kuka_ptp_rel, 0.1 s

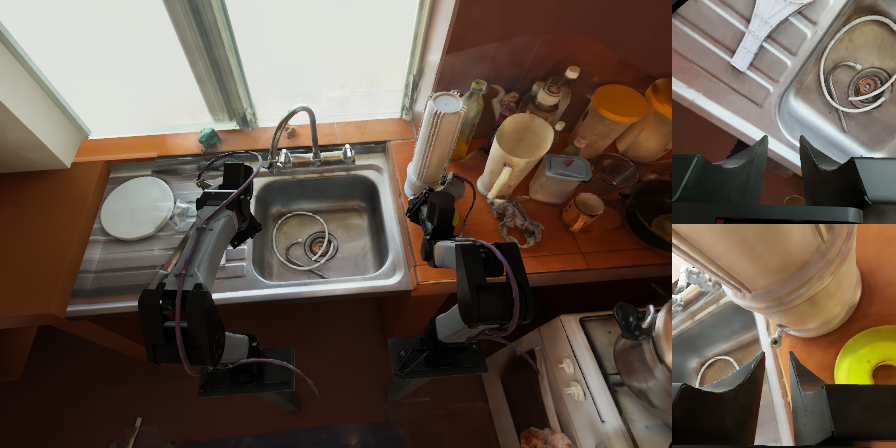R joints -3 85 25 39 2 30, 389 -237 253, 93 -8 -36, -25 -86 -45, 22. L joints -6 80 64 -53 -18 -38, 289 229 303, 37 27 -89, 57 -82 -1, 30. Camera -162 12 1085, 52 -2 -86, -8 -100 -2

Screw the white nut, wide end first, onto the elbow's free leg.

R: PTP_REL {A1 0.06, A2 0.04, A3 -0.04, A4 0.05, A5 0.06, A6 0.02}
R: GRIP(21.0)
L: GRIP(31.4)
